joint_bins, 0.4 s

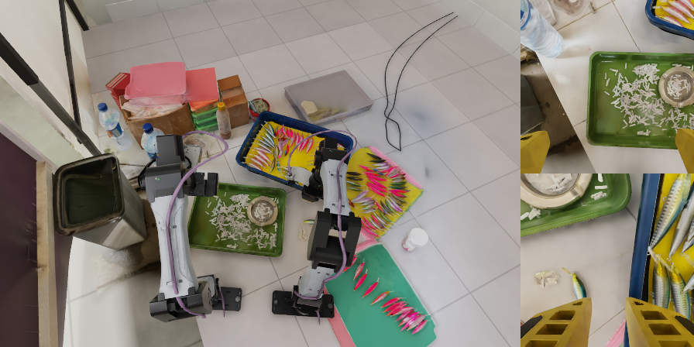R joints -6 104 88 -71 -10 -80, 348 -157 132, 6 17 -98, 96 -27 1, 26. L joints 14 76 97 -84 5 12, 267 199 308, 45 2 -89, 1 -100 -1, 94. Camera -84 -6 994, 50 2 -87, 6 -100 1

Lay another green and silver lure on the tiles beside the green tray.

135 161 175 120 136 170 70 128 128 128 128 128 128 255
